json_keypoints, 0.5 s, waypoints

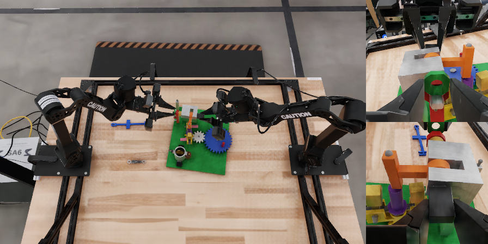R 141 -49 127, 19 85 -50, 98 -15 12, 19. L 157 71 142, -15 -98 -15, -98 17 -14, 19. Camera -306 25 1042, 42 0 -91, 0 -100 -1
{"right": {"points": [118.2, -150.7, 187.5, 121.5, -46.3, 125.2, 159.6, -52.0, 129.8]}, "left": {"points": [174.6, 188.1, 159.3, 137.7, 74.1, 138.8, 175.8, 67.4, 144.3]}}

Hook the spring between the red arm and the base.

{"right": {"points": [118.2, -150.8, 187.9, 113.8, -45.5, 124.5, 166.7, -53.2, 130.8]}, "left": {"points": [174.1, 188.1, 157.6, 130.4, 75.2, 135.9, 183.2, 66.3, 143.2]}}
